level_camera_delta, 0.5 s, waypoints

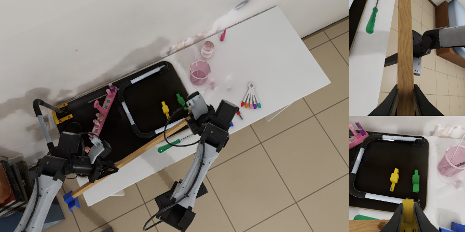R 63 1008 293, -40 69 60, 83 -1 56, 12. L -212 1039 91, 80 60 -3, 44 -61 -66, 16. Camera 1249, 0 97 26, 100 0 0

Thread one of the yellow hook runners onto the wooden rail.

R498505495498501500488 L501500501500500500484
